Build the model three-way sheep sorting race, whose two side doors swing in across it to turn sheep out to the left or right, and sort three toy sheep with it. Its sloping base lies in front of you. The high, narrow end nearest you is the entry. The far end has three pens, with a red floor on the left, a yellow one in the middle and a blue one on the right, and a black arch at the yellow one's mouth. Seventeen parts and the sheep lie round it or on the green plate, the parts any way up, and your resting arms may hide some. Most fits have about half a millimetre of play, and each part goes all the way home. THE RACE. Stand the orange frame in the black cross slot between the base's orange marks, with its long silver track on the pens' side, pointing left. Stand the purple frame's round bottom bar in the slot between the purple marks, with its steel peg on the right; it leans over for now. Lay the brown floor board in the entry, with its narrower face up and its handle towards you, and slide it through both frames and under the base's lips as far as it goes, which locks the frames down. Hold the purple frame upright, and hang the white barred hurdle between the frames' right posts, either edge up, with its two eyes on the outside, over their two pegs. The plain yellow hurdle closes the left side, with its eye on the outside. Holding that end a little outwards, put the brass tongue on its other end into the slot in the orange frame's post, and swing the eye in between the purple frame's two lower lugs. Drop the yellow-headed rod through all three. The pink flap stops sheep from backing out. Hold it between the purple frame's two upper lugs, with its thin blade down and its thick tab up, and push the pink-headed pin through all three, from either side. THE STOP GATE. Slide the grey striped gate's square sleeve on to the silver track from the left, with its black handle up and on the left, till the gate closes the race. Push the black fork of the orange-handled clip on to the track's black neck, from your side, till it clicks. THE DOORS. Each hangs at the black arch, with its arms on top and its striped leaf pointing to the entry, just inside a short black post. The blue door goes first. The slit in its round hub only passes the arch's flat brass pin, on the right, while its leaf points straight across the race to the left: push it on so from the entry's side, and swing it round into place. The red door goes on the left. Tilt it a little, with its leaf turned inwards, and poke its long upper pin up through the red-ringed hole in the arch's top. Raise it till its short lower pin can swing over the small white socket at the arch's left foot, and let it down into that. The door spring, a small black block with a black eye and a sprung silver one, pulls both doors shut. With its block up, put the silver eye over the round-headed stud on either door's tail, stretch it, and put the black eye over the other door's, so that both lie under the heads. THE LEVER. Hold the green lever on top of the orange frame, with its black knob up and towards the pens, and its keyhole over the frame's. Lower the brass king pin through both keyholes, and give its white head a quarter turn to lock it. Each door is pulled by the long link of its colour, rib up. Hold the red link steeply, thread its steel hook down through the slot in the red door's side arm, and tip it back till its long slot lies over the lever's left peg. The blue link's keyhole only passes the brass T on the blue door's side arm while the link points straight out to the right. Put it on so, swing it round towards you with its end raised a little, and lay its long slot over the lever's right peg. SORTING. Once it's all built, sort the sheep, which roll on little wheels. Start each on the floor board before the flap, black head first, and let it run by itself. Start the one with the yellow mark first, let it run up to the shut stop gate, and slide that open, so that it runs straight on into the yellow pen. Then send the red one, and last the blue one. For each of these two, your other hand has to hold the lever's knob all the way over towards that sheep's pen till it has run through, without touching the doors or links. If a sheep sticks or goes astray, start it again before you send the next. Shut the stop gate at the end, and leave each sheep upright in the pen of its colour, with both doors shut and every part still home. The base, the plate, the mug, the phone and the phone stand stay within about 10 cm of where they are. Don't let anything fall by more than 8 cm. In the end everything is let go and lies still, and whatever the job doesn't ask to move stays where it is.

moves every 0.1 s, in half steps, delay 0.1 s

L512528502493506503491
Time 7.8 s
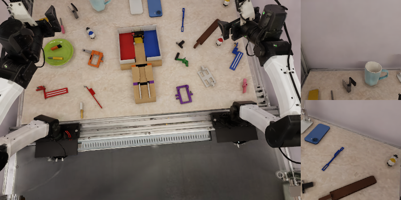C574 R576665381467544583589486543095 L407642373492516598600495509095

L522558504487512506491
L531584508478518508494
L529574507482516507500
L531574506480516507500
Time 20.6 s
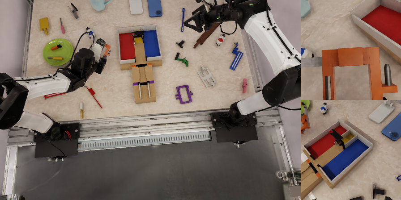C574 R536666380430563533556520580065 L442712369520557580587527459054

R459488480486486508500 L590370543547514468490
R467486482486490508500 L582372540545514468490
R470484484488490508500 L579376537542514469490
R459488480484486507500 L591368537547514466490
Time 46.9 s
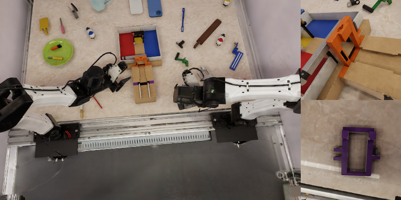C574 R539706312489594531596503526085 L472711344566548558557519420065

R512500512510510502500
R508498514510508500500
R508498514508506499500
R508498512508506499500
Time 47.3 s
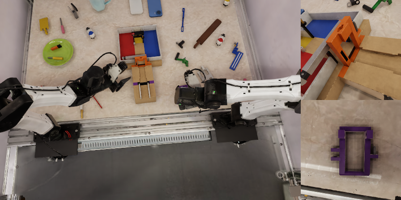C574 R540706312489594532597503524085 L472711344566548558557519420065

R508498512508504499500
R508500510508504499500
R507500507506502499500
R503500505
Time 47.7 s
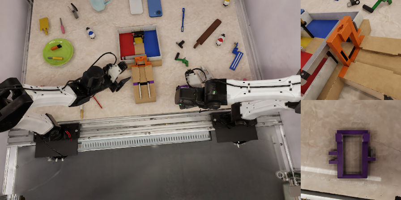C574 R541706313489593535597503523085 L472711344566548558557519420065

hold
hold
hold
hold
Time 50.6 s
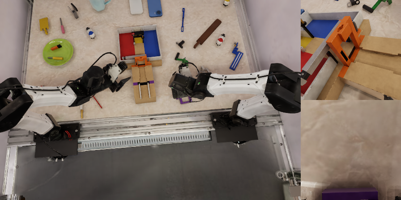C574 R537726330490592538598502521085 L472711344566548558557519420065

R496506497
R496502499
hold
hold
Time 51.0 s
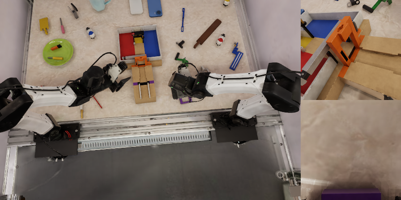C574 R537728330490593536597502522085 L472711344566548558557519420065

hold
R500498500500500500460
R500498500500500500460
R502498500500500500470
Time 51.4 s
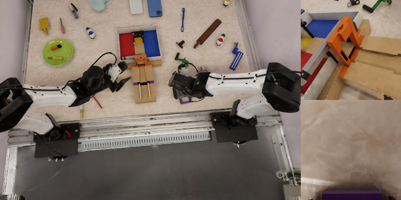C574 R537728330490593536597502522063 L472711344566548558557519420065

R502498502500500500489
R502498502500500500489
R500498500500500500489
hold
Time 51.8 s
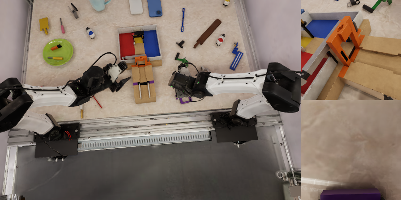C574 R537728330490593536597502522054 L472711344566548558557519420065

hold
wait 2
R500474498500498498490 L502518498486500510481
R502450498499496496490 L503534496472500521481
R481426505504492503490 L504526499464500528487
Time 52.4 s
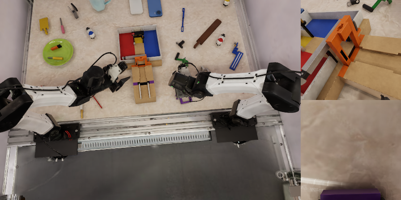C574 R537727330491593535597501522054 L472711344565549558557518420053

R457410514510488514490 L504514499460500529500
R442410518513484519490 L497514493456500530500
R436420519514480521490 L484512485453500532500
R427424519516476521490 L478510478451498534500
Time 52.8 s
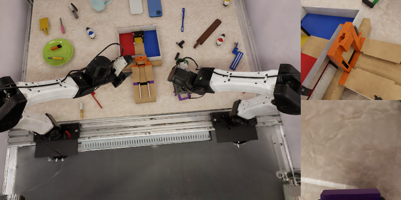C574 R533717332485591538596505526054 L475708347560561551556514418046

R417424521518474524490 L473506471451498534500
R430436516516480523490 L473516469458498527500
R409422522521476530490 L464504463454498530500
R394410525526472535490 L457494456445496535500
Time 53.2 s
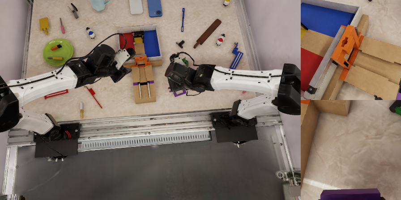C574 R525710335474587541593510537054 L474703346552575541556507417046

R372392531535468543490 L454466451437494535500
R389408526530474538490 L461476456448496527500
R389410526532474538490 L450484442442494528500
R394420525532474534490 L447494435438492527500
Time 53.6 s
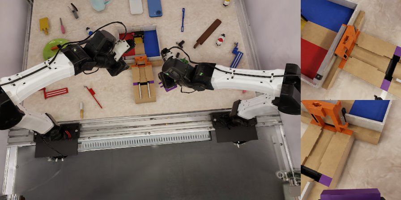C574 R513700338459578546586517548054 L473693345546583530557498418046

R383416527536472539490 L452474438434490525500
R392418523534476539490 L463470448446490517500
R393426519534476539490 L470470454445486510500
R395432517536476539490 L475472457442484506500
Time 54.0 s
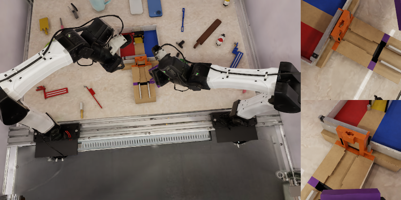C574 R502695341445567551578519560054 L469684341540591514562485423046

R389436516543476544490 L490474476439480499500
R394438515545476545490 L501478486442478493500
R417444507537480539490 L499494482450484495500
R432446504538482537490 L505500483450484493500
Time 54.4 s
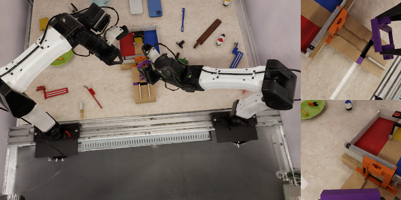C574 R490692344434552553570518569054 L469679343542591503567471432046

R443446500540484538490 L508498487453484491500
R448450496538484537490 L511494496457484490500
R459464492531486530490 L508498499461486491500
R469468492526488525490 L505500493467490492500
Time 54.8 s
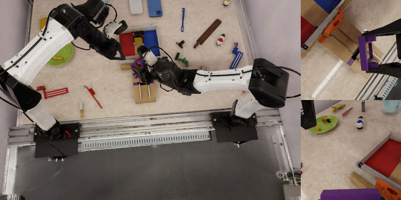C574 R484691345425537555563514576054 L470677346547588494570458443046

R477470492520490522490 L505500493469492492500
R480476488519492520490 L505500493472492495500
R482486489515492517490 L505500497472492495500
R484490487515492517490 L504504499472492495500
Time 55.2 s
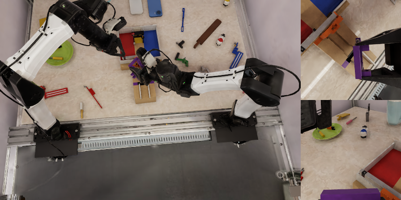C574 R482690345422529555560511579054 L471676348551585491571451449046

R486488489514492515490 L501506494474494497500
R488480490510494514490 L500508488478498498500
R488474490508494514490 L501508482482500501500
R490472490506496513490 L502506480482500501500
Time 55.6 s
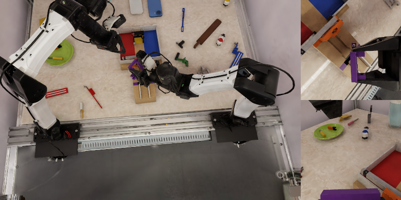C574 R482692344421526555559509580054 L472675350554584489571448453046

R490474490506496513490 L499508482484500501500
R492476490506496513490 L499506482484500501500
R492480490504496511490 L501508484486500501500
R495486495502498509490 L500506490490500500500
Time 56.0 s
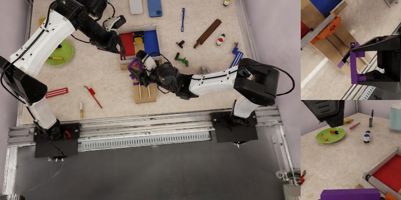C574 R481690343419522555558510581054 L472676348553583485572446456046

R496492497 L499502494
hold
hold
R500506500
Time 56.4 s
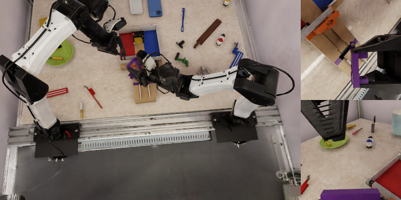C574 R480688343418519554557511582054 L472676347553583482572445457046

R502506500
R502504500
R502504500
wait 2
L516516493504500501500
L533530486506498501500
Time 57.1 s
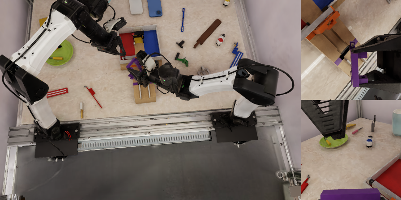C574 R480689343418520554557511582054 L472677347553583482572445458046

L533526486506498501500
L538520491510500500500
L535512496515500497500
L524510502513498498500
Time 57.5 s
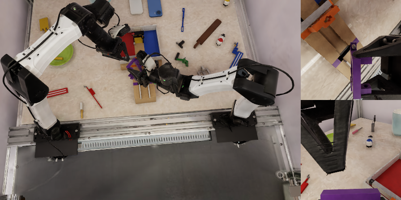C574 R480689343418520554557511582054 L475682345552583480573445460046

L522514500512498500500
L522508502513500498500
L520510502510500500500
L518508499510500500500
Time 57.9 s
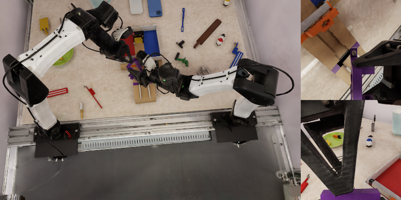C574 R480689343418520554557511582054 L478686344552583481573445460046

L516506501510500500500
L516510499510500500500
L515510497508502499500
L515510497508502499500
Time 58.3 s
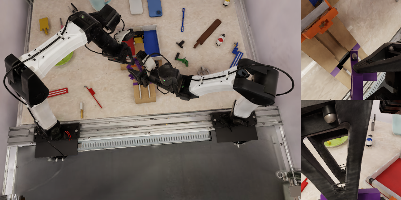C574 R480689343419520554557510582054 L479688343552583482573445460046

L513504498508502499500
L510500500508502499500
L508496501508502499500
L508496501508502501500
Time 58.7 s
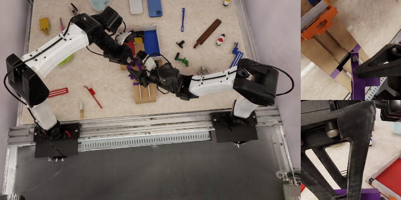C574 R480689343419520554557510582054 L480690343553583482573445460046

L506496499508502501500
L506496501508500501500
L506496501508500499500
L504494503506500499500
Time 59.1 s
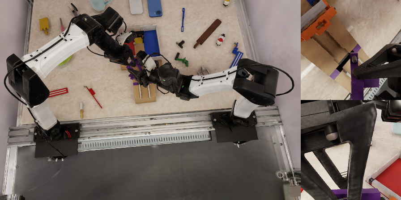C574 R480689343419520554557510582054 L481690343552584483573446458046

L502494502
L500494502
hold
hold
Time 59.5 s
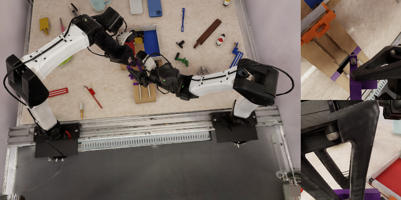C574 R480689343419520554557510582054 L481690343552584484573447457046

hold
L500498498500500500460
L500498500500500500460
L500500500500500500469
